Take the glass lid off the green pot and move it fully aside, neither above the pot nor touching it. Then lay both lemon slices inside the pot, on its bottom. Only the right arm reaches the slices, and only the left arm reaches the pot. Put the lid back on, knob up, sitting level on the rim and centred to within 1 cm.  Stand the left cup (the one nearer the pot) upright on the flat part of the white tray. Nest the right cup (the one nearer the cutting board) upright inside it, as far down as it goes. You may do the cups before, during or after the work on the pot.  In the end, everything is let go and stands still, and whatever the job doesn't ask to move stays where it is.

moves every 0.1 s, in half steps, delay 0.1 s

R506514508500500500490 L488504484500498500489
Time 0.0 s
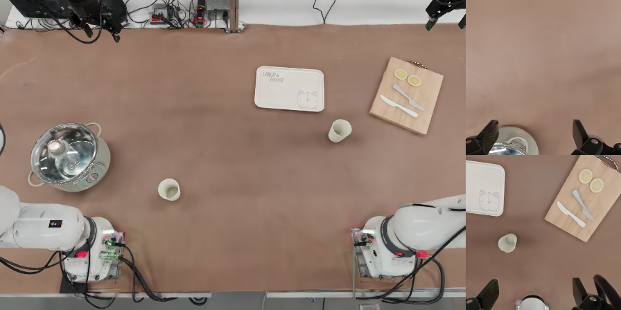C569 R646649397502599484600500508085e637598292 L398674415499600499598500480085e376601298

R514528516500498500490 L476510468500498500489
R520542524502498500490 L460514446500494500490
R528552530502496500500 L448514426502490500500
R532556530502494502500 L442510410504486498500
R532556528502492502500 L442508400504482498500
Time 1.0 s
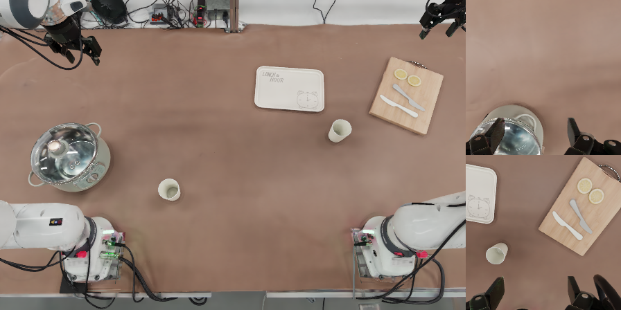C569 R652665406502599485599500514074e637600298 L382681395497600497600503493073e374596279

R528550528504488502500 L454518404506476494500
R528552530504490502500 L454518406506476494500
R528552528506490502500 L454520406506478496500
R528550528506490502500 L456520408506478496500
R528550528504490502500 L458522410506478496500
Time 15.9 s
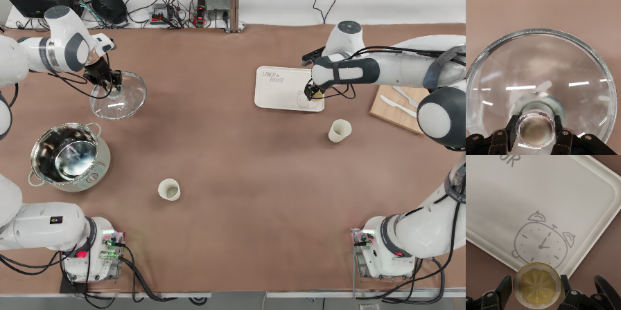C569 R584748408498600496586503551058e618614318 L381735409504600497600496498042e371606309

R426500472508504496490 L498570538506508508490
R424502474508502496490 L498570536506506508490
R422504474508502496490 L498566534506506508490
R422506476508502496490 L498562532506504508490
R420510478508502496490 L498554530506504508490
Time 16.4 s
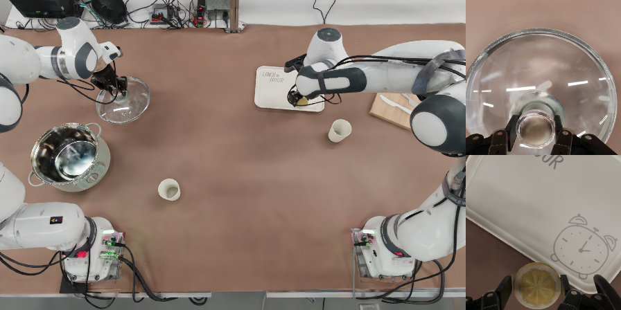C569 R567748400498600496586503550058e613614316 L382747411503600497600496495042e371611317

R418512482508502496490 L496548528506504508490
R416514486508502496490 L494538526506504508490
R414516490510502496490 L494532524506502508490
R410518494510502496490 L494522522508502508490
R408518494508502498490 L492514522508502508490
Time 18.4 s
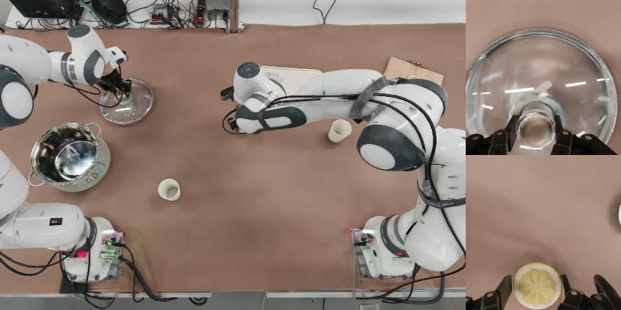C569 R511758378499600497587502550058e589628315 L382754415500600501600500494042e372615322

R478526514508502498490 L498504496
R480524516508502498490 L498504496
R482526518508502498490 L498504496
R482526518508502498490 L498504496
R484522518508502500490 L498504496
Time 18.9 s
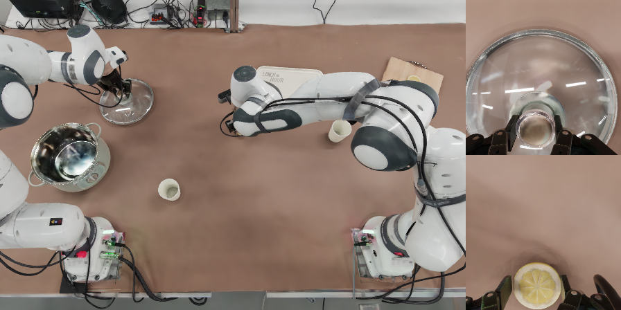C569 R509762378500600496587502550058e587631316 L382754415500600501600500494042e372615322

R486524518508502500490 L498504496
R486524518510502500490 L498504496
R486520520510502500490 L498504496
R486516520510502500490 L498504496
R486512520510502500490 L498504496
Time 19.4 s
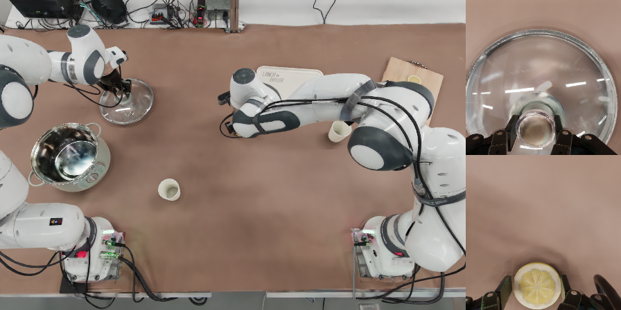C569 R509764377500600496587502550058e586632317 L382754415500600501600500494042e372615322

R486510520510502500490 L498504496
R488508520510502500490 L498504496
R490508514506502500490 L498504496
R492508510 L498504496
R496504506 L498504496
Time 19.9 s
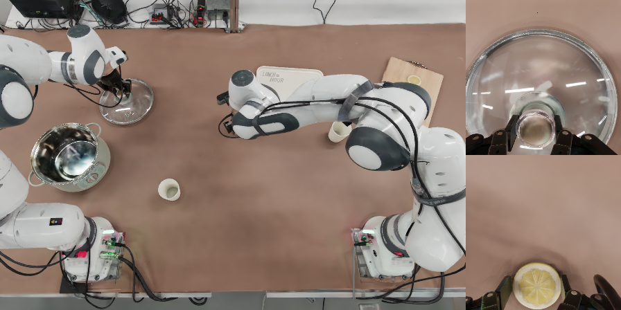C569 R507766379500600499587500549058e585634317 L382754415500600501600500494042e372615322

R500502506 L498504496
L498504496
R504498500 L498504496
R504496500 L498504496
R502498498 L498504496
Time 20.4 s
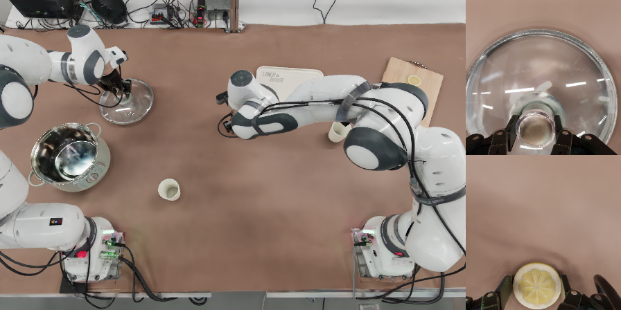C569 R507766380500600500587500549058e585635318 L382754415500600501600500494042e372615322

R502498498 L498504496
R502498498 L498504496
R502498498 L498504496
R502498498 L498504496
R502498498 L498504496
R502498498 L498504496
R502498498 L498504496
R502498498 L498504496
R502498498 L498504496
R502498498 L498504496
R502498498 L498504496
R502498498 L498504496
R502498498 L498504496
R502498498 L498502496
R502498498 L498502496
R502498498500498500516 L498500496498500500532
R502498498500498500516 L498502496498500500532
R502498498500498500516 L498502496498500500532
R502498498500500500511 L502498498498500498523
R502498498 L506492502500500498512
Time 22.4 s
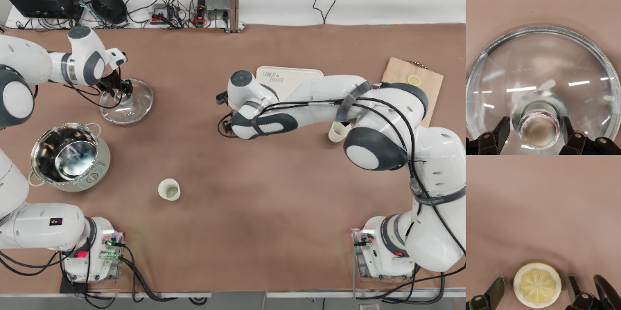C569 R507766380500600500587500549074e585635318 L380756414499600500600501494068e372615322

R504498498 L508486504
R504500498 L508486504
R504500498 L508486504
L508488502
L506490498
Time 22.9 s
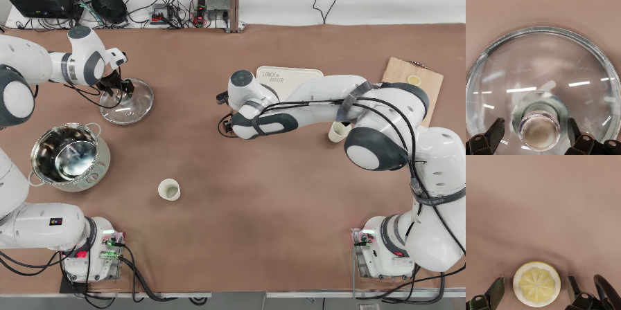C569 R507766380500600500587500549074e585634317 L381755415499600500600501494074e372615323

L504492496
L502494494
R500482500 L502478492
R502464502 L502462492
R524448506 L520444486
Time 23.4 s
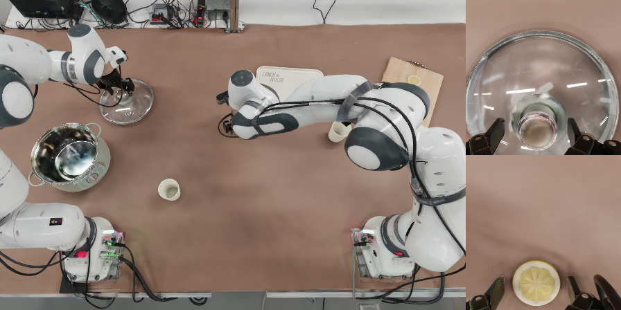C569 R507765380500600500587500549074e585633317 L381753415499600500600501494074e372615322

R546436510 L538432482
R572442514 L562440476
R588452516498502500500 L580454470498500498500
R598466518496504500500 L590474464498504498500
R598476518496506500500 L594488460498506498500
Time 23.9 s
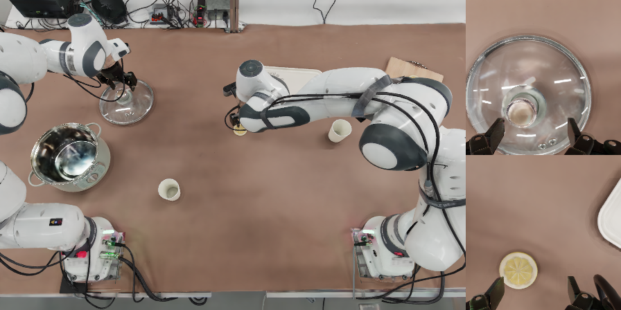C569 R516755384501600502588499548074e591626315 L389742414499600501600501492074e374610316

R592482518496506502500 L594498460498506498500
R588486518498508504500 L590502460498508498500
R584486518498508506500 L588502462498508500500
R582486518498508506500 L586500464500508500500
R582486518498508506500 L586500466500508500500
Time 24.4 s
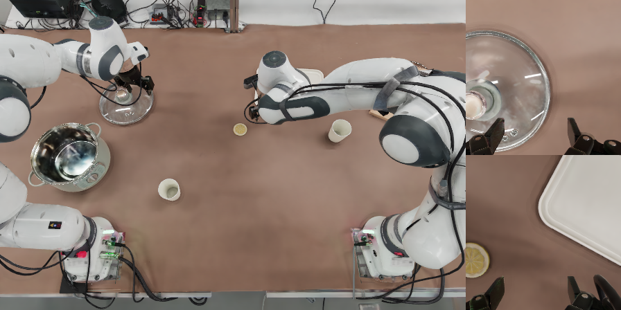C569 R535752388503600501590497543074e599619314 L408741408500600500599499486074e378609314

R580484518498508506500 L584498466500510502500
R578484520498510508500 L584498468500510502500
R578482520498510508500 L582498470500510502500
R578482520496510508500 L582500470500510504500
R576482520496510508500 L580500474500510504500
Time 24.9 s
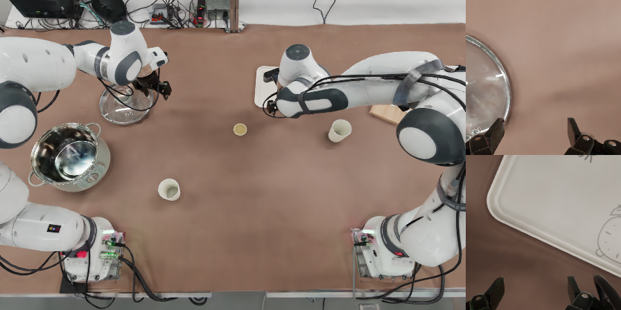C569 R553750393504600501592496538074e606614313 L425741403502600499598498479074e383609313

R576484522498510508500 L582502476502510504500
R574484522498510508500 L582504482502510504500
R574484522498510508500 L582508484502510504500
R574484524498510508500 L584512486502512506500
R574482526500508508500 L586518490500512506500
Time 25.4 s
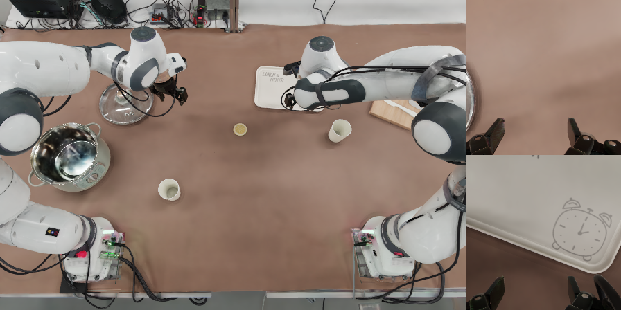C569 R572747398504600500595496532074e613611312 L443739395502600500596498472074e388609312

R574482526500508508500 L590522492500512504500
R574482526500510510500 L592528494500512504500
R574482526500510510500 L592532494500510504500
R574484528500510508500 L592534494500510504500
R574484528500510508500 L594534494500510504500
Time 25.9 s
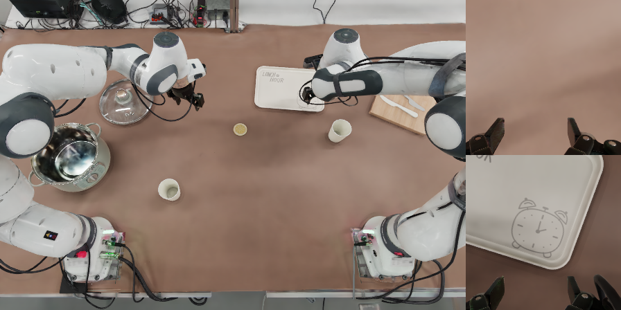C569 R588745402504600500596496526074e618609312 L458740391502600500594498466074e392611313

R574486528500508508500 L594534494500512504500
R574488528500508508500 L594534494500512504500
R574490528500508508500 L594534494502512504500
R574490528500510508500 L596536494502510504500
R574492530500510508500 L596536494502510504500
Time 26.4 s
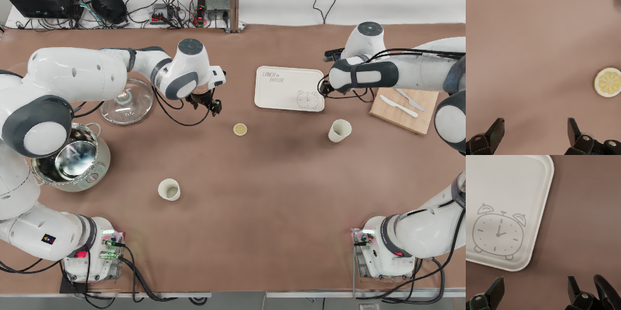C569 R605743407504600500598496521074e623608312 L475742386502600499591498459074e399616316

R576492530500510508500 L596536494500510504500
R576492532500510508500 L596538494500512504500
R576494536500508508500 L596538494502512504500
R574494538500508508500 L594540496502510504500
R574496544500508508500 L594542494502508504500
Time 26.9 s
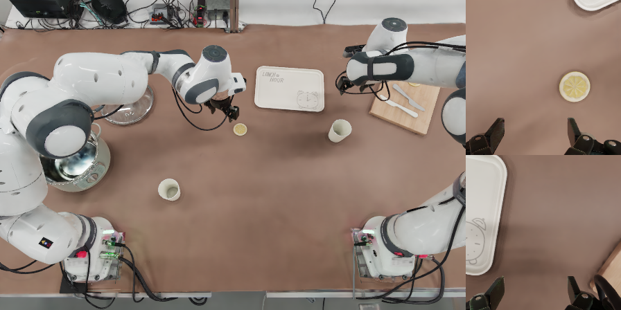C569 R623743410503600500599497515074e627608313 L491744382502600499588498452074e406621318

R574498546500510508500 L584544496502506504500
R576502548498510506500 L574544500
R576508550498508506500 L554546506
R576512554498508506500 L538544510
R578516556498508506500 L522538514
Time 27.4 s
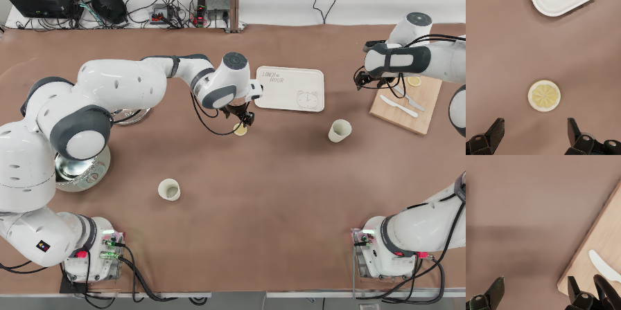C569 R640741413503600501600497509074e632609314 L505747378502600499586498449074e413628320

R578516558498508506500 L512532514
R580516558498508506500 L508528514
R580516560498508508500 L506524512
R580516560500510508500 L506524512504500506500
R582516560500510508500 L506524510504500506500
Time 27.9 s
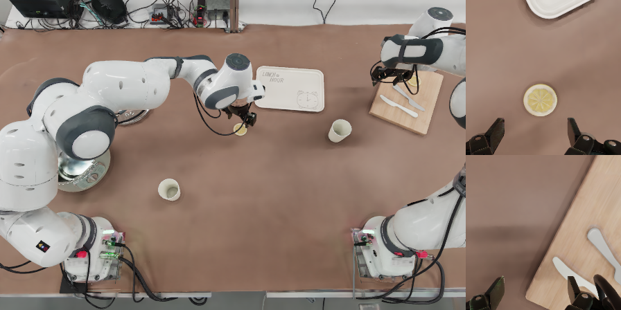C569 R656741418503600500600497503074e636612319 L506749379502600499586498449074e415630321

R582516558500508506500 L506524508
R582518558500508506500 L506518506
R582518558500508506500 L502510506
R582518560500508508500 L500502506
R584518560500508508500 L498496504
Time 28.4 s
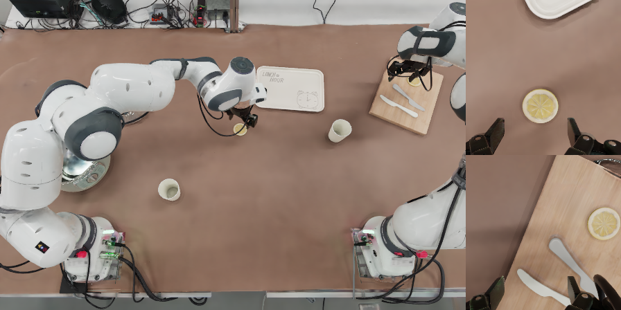C569 R674741423503600500600497496074e641616323 L507753380500600500586500449074e417633322

R582520560500508508500 L496492500
R558520552500504506500 L496494498
R550522550500504506500 L496496496
R540522548500502508500 L496496496
R538520548500502508500 L496496496
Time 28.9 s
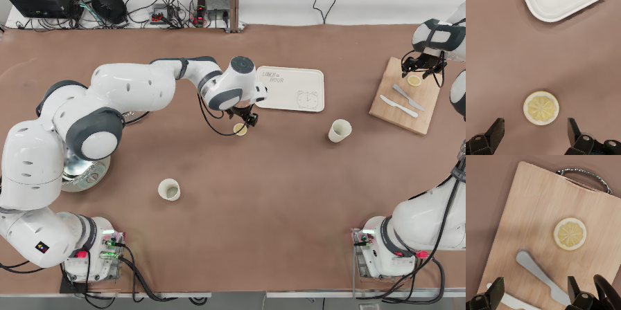C569 R688742427504600499600496491074e646621328 L507752381500600500586500449074e417634322

R530518542502500508500 L496496496
R528520540502500508500 L496496496
R522522538502500508500 L496496496
R520522536502500508500 L496496496
R518520536502500508500 L496496496
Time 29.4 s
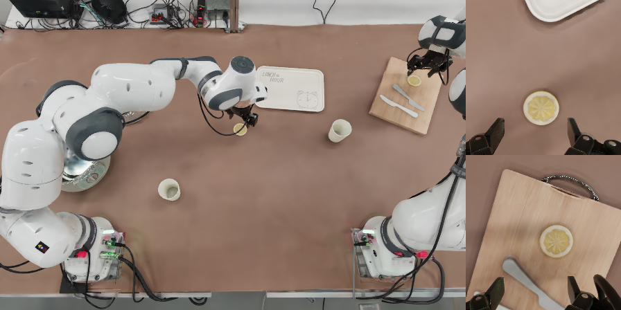C569 R694742430503600499599497490074e649624331 L507752381500600500586500449074e417633322

R514520534502498508500 L496498496
R512522532500498508500 L496498496
R512526532500498508500 L496500496
R510528532502498508500 L496500498
R506526532502498508500
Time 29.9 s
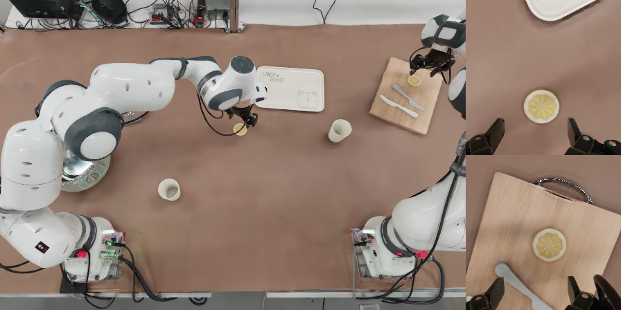C569 R697743431503600499599496490074e650626332 L507752380499600500586501449074e417633321

R502522530502498508500
R498518528502500508500
R496516528502500508500
R496516526502500508500
R500514526502498506500
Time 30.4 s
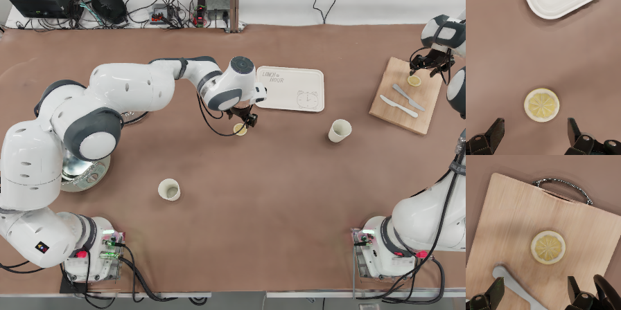C569 R698745432502600499599498490074e651628333 L507752380499600500586501449074e417633321

R502508524
R502500518
R500494512
R496490504
R496490500
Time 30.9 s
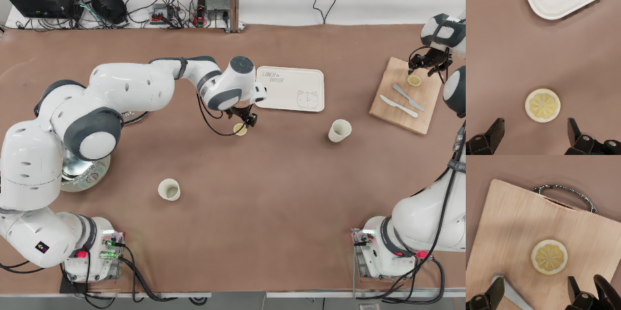C569 R698747435500600499600500490074e652632336 L506752380499600500586501449074e417633321

R496494496
R498496494
R498496492
R498496492
R498496494
R496496494
R496496494
R496498494
R498498494
R498500494
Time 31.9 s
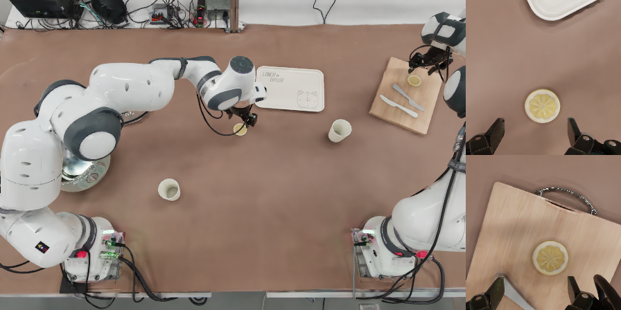C569 R698746435500600500600500491074e652631336 L507752380499600500586501449074e417633321

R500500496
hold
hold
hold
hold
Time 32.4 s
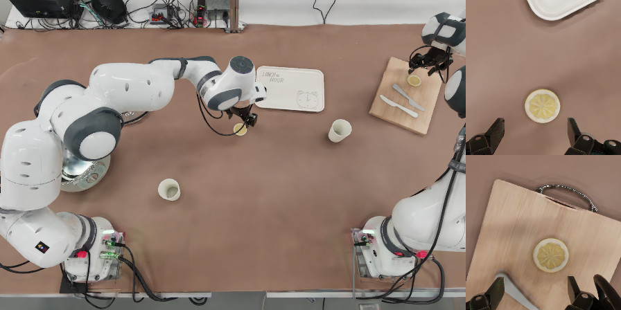C569 R698746434500600499600500490074e652631335 L507752380499600500586501449074e417633321

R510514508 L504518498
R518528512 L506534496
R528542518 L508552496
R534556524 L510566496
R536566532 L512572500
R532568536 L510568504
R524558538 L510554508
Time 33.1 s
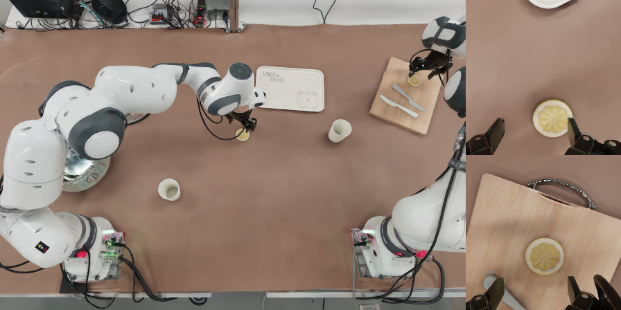C569 R701751433499600498600500490074e654634336 L507759378500600499586499449074e418635323

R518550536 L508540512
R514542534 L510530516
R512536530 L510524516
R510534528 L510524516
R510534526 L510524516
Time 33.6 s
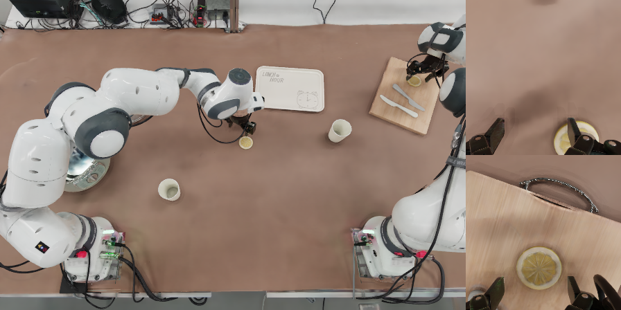C569 R702758435500600498600500490074e655639339 L507765377501600498586498449074e419638324

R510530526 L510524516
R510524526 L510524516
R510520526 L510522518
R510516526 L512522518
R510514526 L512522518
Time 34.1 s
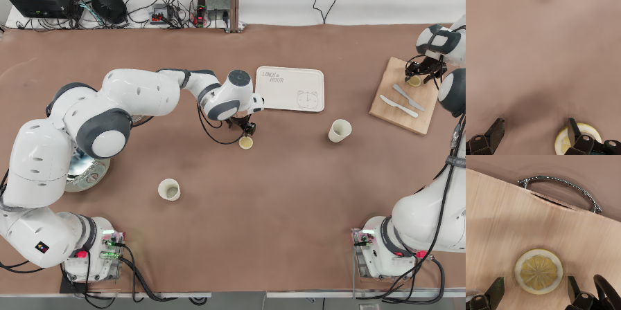C569 R702760435500600498600500490074e655640340 L506766377501600498586498449074e419639324

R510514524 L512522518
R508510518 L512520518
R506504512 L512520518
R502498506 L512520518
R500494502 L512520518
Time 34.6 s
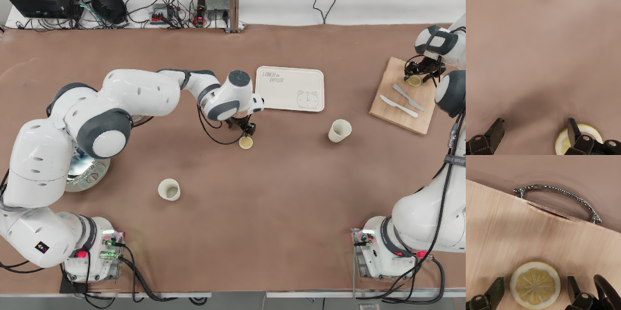C569 R704763438500600500600500490074e656644341 L507767377501600498586498449074e419639324

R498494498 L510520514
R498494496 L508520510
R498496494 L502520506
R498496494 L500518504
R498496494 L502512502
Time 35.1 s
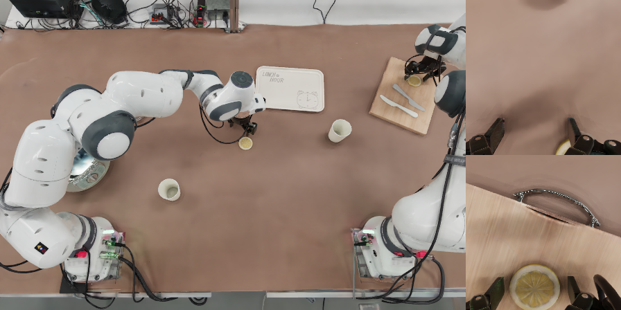C569 R704762439500600500600500491074e656644342 L508768379500600500586500449074e420641324

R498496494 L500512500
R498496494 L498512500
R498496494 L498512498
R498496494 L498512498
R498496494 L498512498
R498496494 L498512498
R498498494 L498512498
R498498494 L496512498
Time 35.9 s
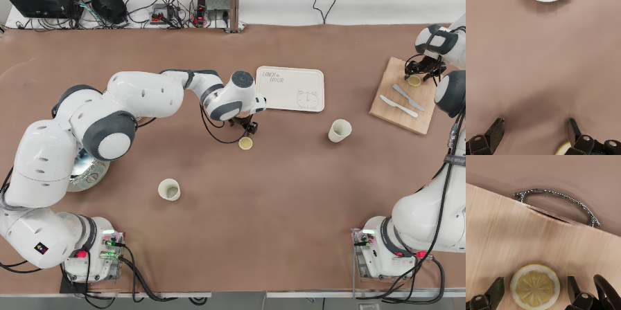C569 R704762439500600500600500490074e656644341 L508768380500600501586500449074e421641324

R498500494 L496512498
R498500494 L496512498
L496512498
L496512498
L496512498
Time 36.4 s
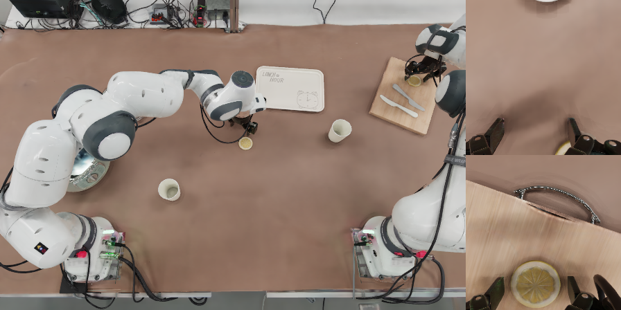C569 R703762438500600499600500490074e656643341 L508768380500600501586500449074e421641324

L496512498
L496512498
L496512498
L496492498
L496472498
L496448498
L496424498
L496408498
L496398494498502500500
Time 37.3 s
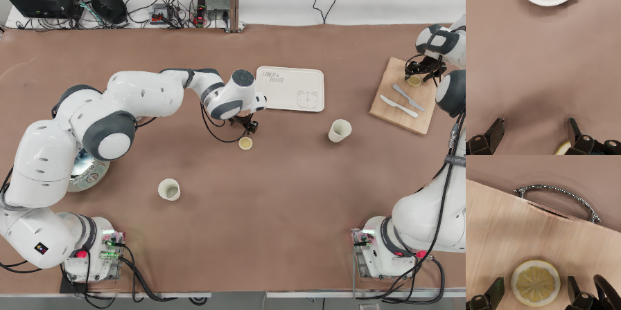C569 R703762438500600499600500490074e656643341 L509766380500600501586501449074e421641324

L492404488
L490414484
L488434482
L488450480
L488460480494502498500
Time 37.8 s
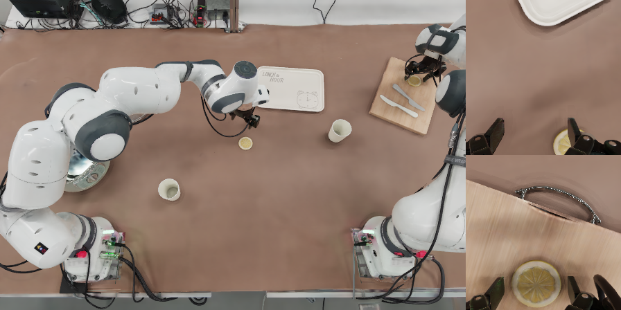C569 R703762438500600500600500491074e656643341 L510757382499600503586502449074e419637322

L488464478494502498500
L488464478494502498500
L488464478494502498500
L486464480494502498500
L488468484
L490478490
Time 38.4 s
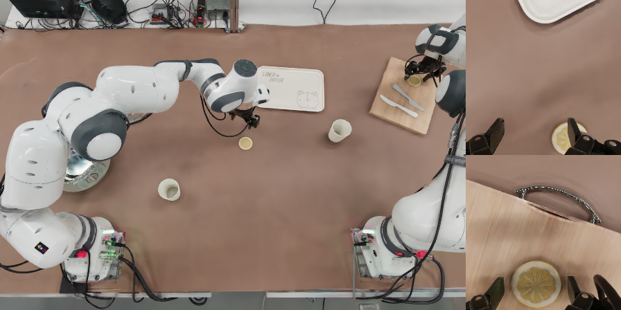C569 R703762438500600500600500490074e656643341 L509754380499600501586501449074e418635322

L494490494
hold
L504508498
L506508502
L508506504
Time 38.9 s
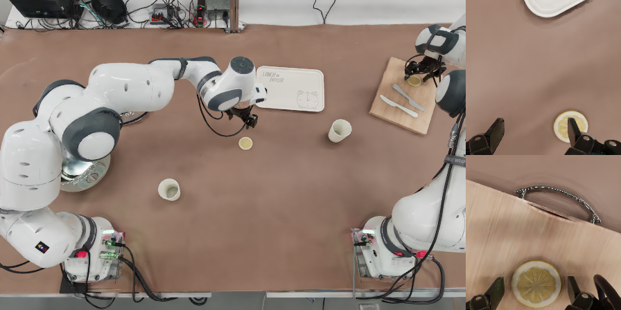C569 R703762438500600500600500490074e656643341 L507751379499600500586500448074e416632321

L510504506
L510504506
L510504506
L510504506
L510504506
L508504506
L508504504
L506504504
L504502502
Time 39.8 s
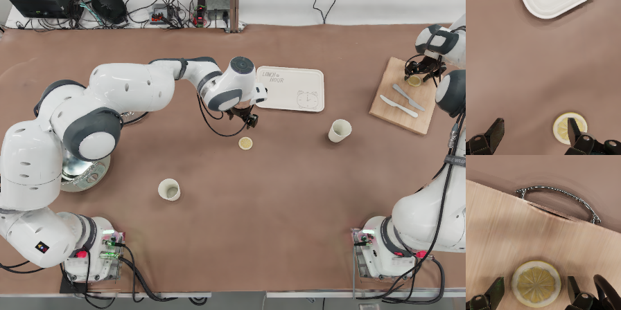C569 R703762438500600500600500490074e656643341 L508752379500600500586500448074e417632321

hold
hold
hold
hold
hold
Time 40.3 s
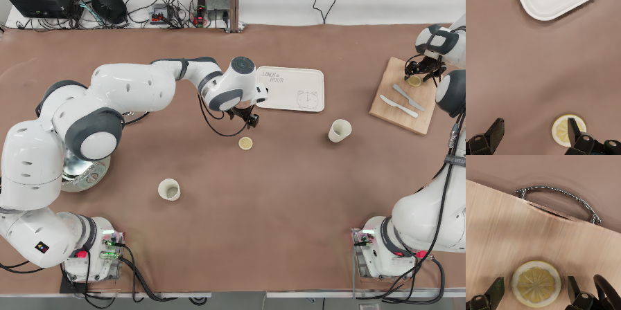C569 R703762438500600500600500490074e656643341 L508752379500600500586499448074e417633321

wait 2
L504504482500500502506
L510510464500502502506
L518518440500508502506
L522524422500512502500
L520532420502512500500
L514536432502510500500
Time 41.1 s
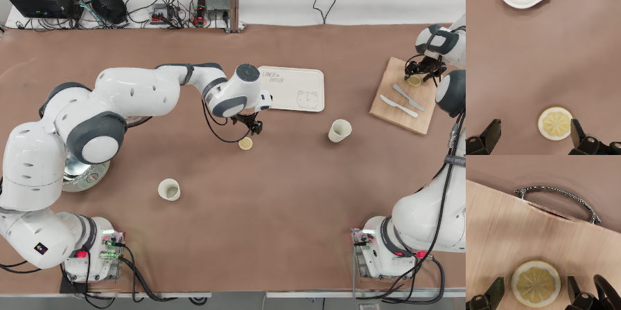C569 R703762438500600500600500490074e656643341 L513754370500600499582499443080e419633319

L502528456502506500500
L494530476
L490532490
L490534496
L490528498
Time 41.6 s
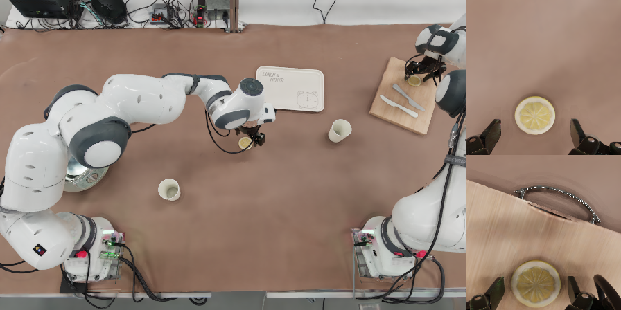C569 R703762438500600500600500490074e656643341 L515759363501600498581498441080e421634318

L490526500
L490522504506500502500
L490522506506500502500
L490522506508500502500
L490522508508500502500
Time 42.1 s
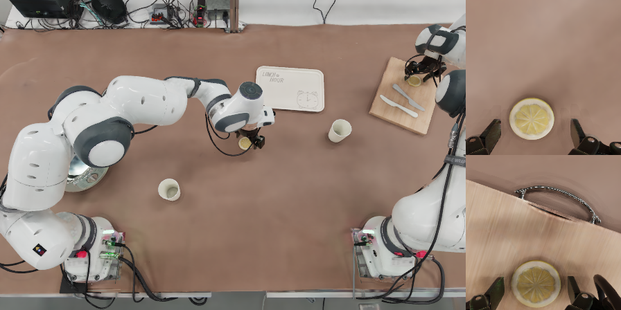C569 R703762438500600500600500490074e656643341 L515763362501600497581497441080e422636319

L490524508508500504500
L488518508508500504500
L490512510508500504500
L492508512508500502500
L492504512508500502500
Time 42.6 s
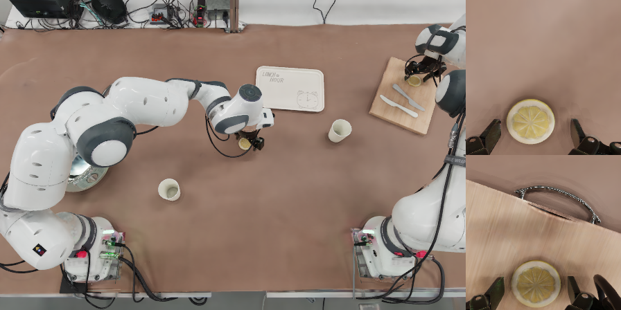C569 R703762438500600500600500490074e656643341 L515766362501600496581497441080e422637320

L492504512508500502500
L492504512508500504500
L492504508508498502500
L494504504
L496504500
